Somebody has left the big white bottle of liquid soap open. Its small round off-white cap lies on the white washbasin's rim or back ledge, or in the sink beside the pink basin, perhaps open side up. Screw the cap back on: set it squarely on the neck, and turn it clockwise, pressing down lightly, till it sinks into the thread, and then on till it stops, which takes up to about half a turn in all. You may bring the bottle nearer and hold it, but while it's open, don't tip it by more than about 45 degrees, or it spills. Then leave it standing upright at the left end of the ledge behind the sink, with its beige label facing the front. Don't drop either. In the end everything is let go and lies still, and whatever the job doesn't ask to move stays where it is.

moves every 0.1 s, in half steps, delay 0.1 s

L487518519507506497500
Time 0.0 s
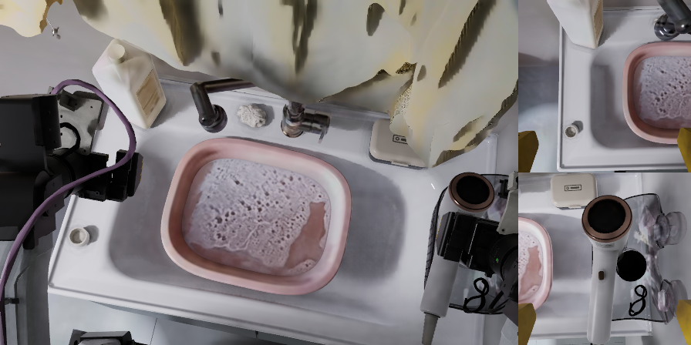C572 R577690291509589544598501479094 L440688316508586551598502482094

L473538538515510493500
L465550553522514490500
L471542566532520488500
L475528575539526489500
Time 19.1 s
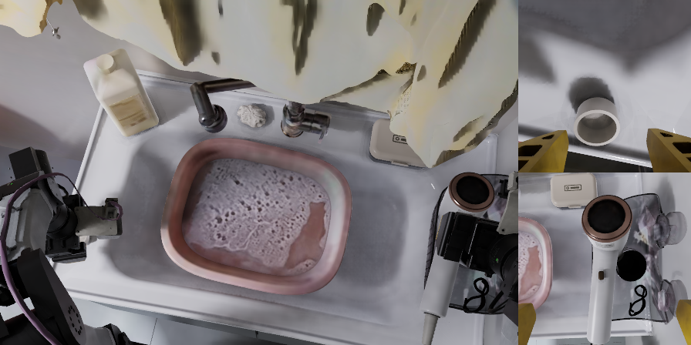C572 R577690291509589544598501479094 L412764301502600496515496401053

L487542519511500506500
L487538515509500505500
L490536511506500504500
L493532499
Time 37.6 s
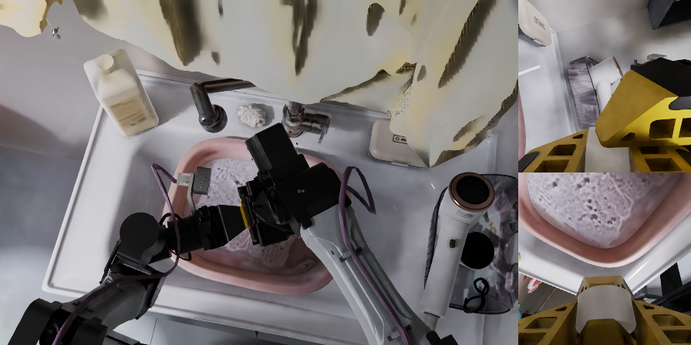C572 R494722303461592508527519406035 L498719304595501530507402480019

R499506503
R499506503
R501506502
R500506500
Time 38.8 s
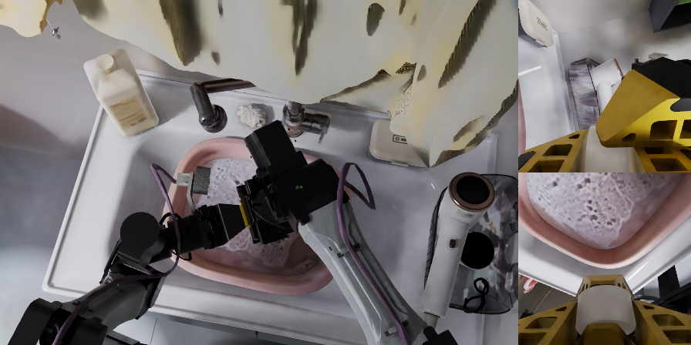C572 R494722304462592506530519407035 L498720304595502531507402482027

L499496498
L500494500
hold
L495496498
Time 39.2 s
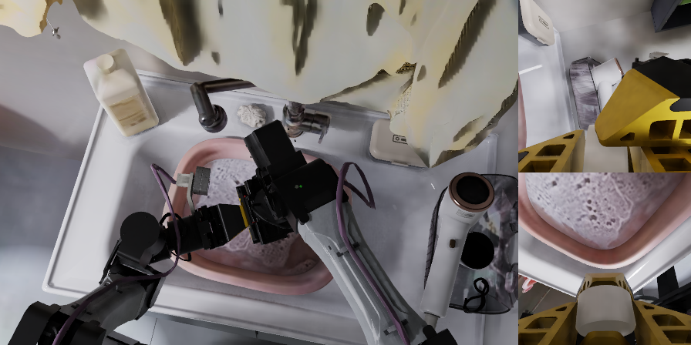C572 R494722304462592506531519407035 L498720304595502531508402483029

L489498496
L487500495
L484504494
L482506490
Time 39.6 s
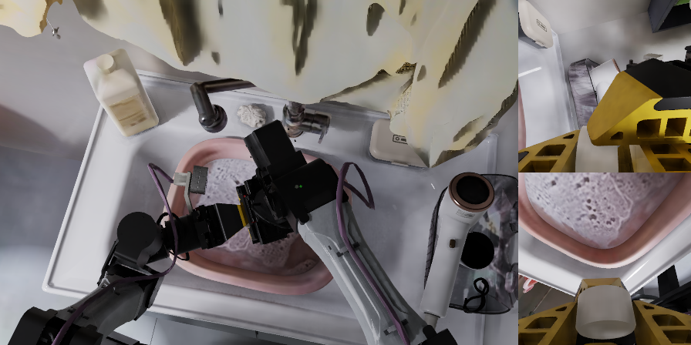C572 R494722304461592506530518406035 L497719304595501532508402481029

L482506490
L487508491
R504500500 L491508491
R504500500 L494508492500502500495
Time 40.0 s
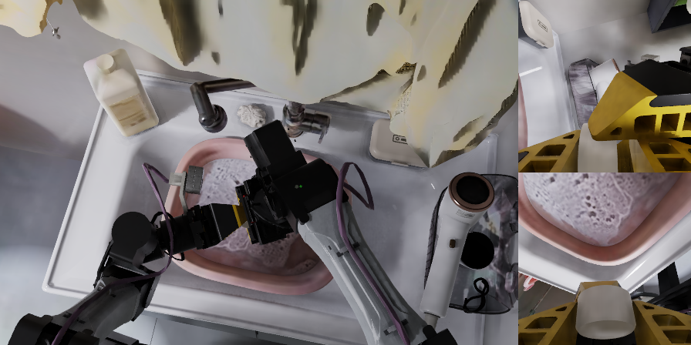C572 R493722303460592505529518406035 L495719304595501532508402481029

R504500500 L494508492500502500495
R504500500 L496508491500502500495
R505500502 L496506491500502500495
R504500500 L497504493502502499495
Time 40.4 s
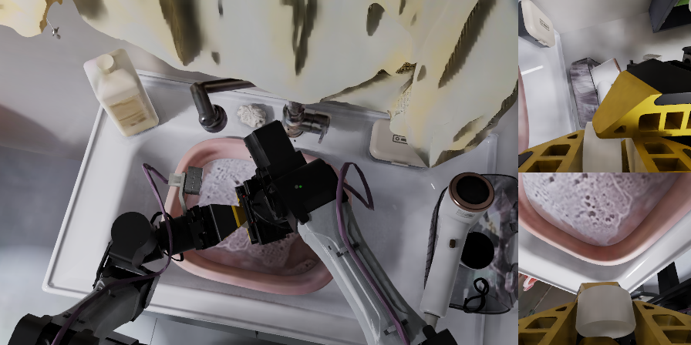C572 R493722303460592505529518406035 L495719304595502531508402482024

L498502495502502499495
L501498497502502499495
L501498497502502499495
L501498497502502499495
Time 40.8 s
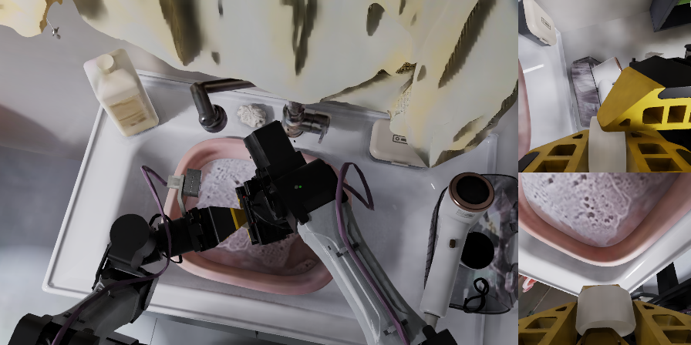C572 R493722303461592505529518406035 L494720303595502531508402482019

L502498499502500499495
L502498499502500499495
L502498499500500500508
hold
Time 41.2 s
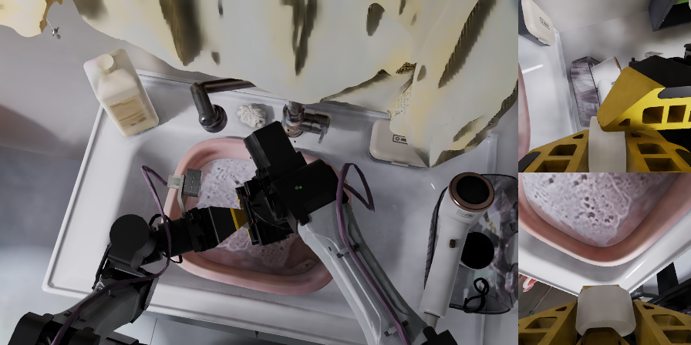C572 R494722303461592505529518406035 L494720303595502531508402482018

hold
hold
R499502503502500499514
R501502502502500499512
R502502504502500499511
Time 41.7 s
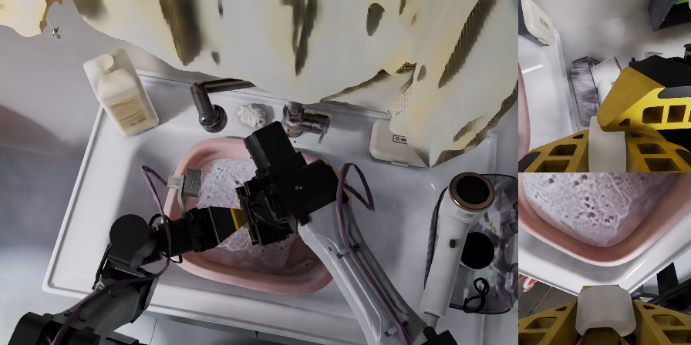C572 R494723303462592506529518406041 L494720303595501531508402481018

R495494502
R489492500501498506500 L499504503
R489492500501498506500 L499504503
R491492500504500494500 L499504503
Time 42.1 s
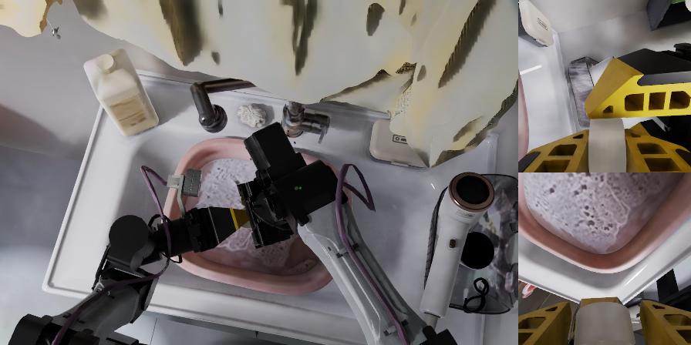C572 R495723303464593507529518406046 L494719303595501531507402481018

R494494501509502481500 L499504503
R496494502512506468500 L499504503
R500498500513508461500
R508508503511512456500
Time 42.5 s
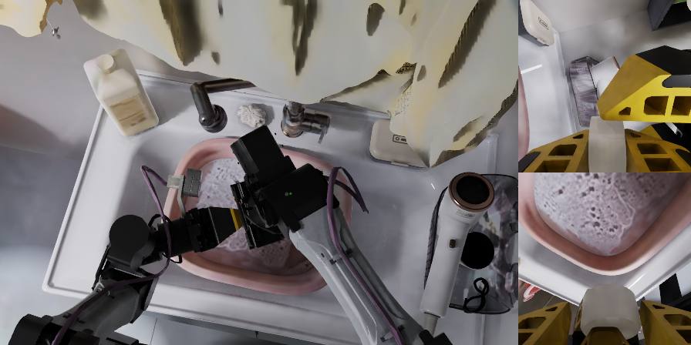C572 R493721303470595512531522408046 L494719303595501531508402481018

R515518504508514450500
R518522505504512461500
R520520504501510473500
R519514503499508483500
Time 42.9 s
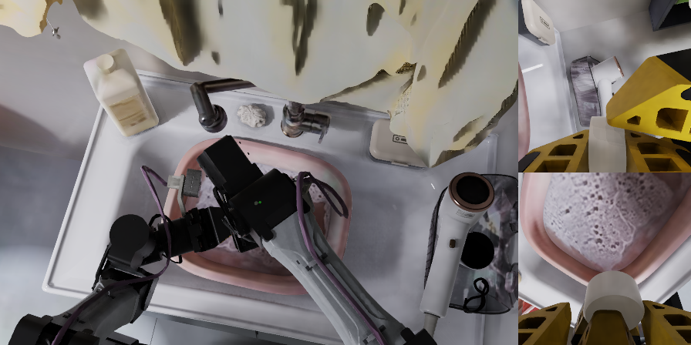C572 R492721303487597519532522408046 L494720303595502531508402482019

R514512502499506487500
R512512501498504490460
R509512500497504493460
R503510503499500492466
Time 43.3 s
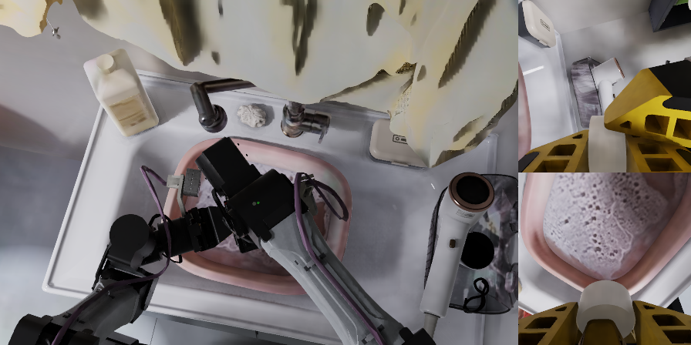C572 R494721303491598519530521407035 L494720303595502532508402481019

R503510503499500494466
R505510502499500494466
R505510502
R505510502
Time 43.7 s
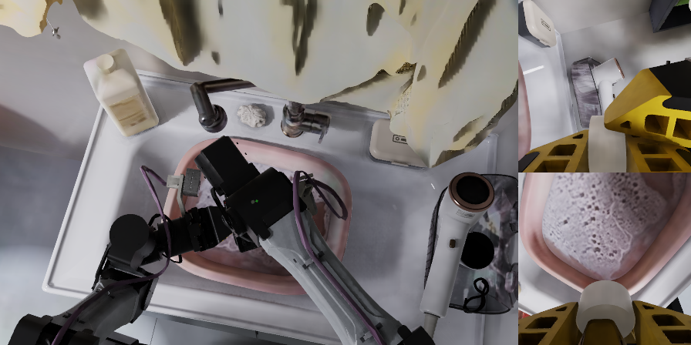C572 R494721304492598519530520407035 L494720303595502532508402482019

R505510502
R505508502
R505508502
R503508503
R505506502 L501496497
R505506502 L501496497
R503506501 L501496497
R503506501 L501496497
R504506500 L501496497
R504506500 L501496497
R504504500 L501496497
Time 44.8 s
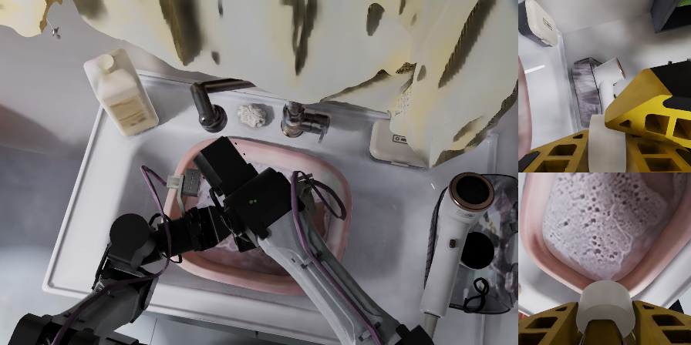C572 R494722304492598519530520407035 L494720303595503532508402483019

R504504500 L501494497
R504504500 L501494497
R504504500 L501494497
R504504500 L501494497
R504504500 L499494498
R504504500 L499496498
R504504500 L501494497
R504504500 L501496497
R504504500499500498514 L500496500
R504504500499500498510 L500496500
R504504500499500498509 L500496500
R489488496498500510500 L500508504
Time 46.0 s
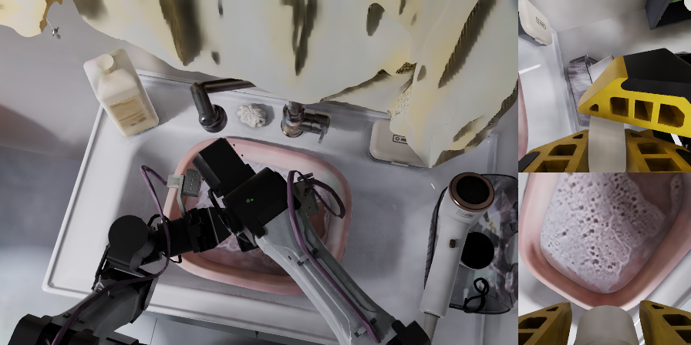C572 R496725304499598519532518407045 L494718302595500530506403479019

R481470493499500518500 L498520510490494502500
R481470491499500518500 L498522510488494503500
R480476494499500518500 L498522510488494503500
R482484495500500515500 L498520510490496502500
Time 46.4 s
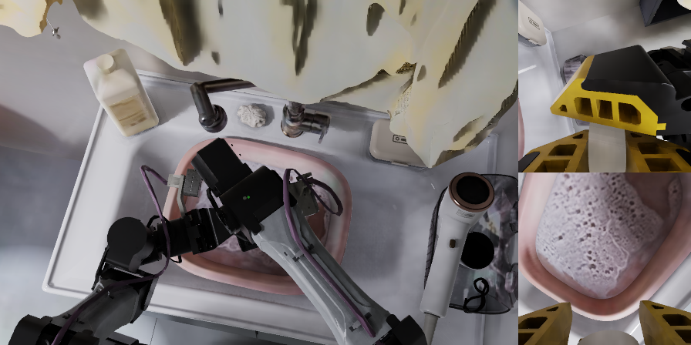C572 R496726305500598518532517407045 L495717302596499529506403477019

R487488495501500513500 L497518508490496502500
R489490496502500510500 L498512505495496502500
R492492497501502508500 L497504503
R493494494499502507500
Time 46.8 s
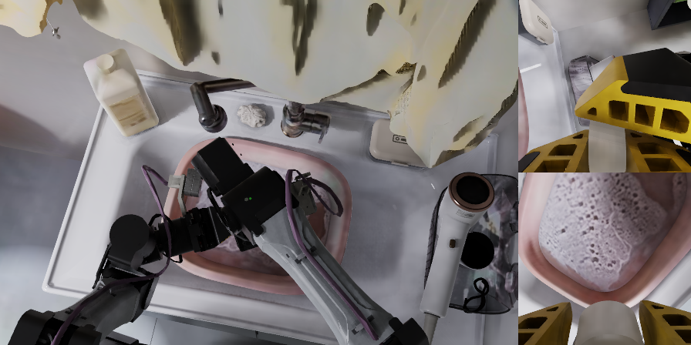C572 R495725305496598519532519407045 L494720303595501531507402482019

R495496494498502505460
R495496494498502505460 L499496498
R496496495500500504466 L499496498
R498498496500500504466 L501496497
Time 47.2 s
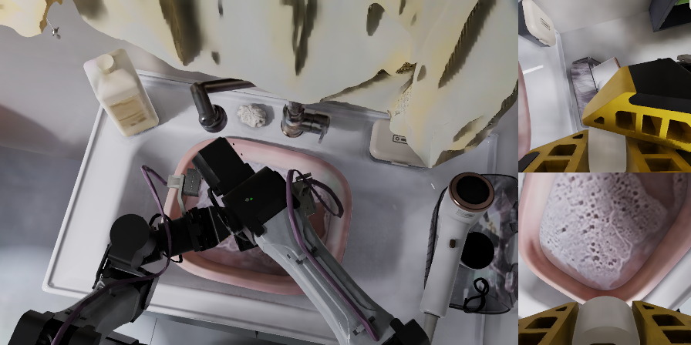C572 R495724304496598519531519407035 L494720303595502531508402482019

R498498496499500503466 L501498497
R497500497
hold
L499502498498502501517
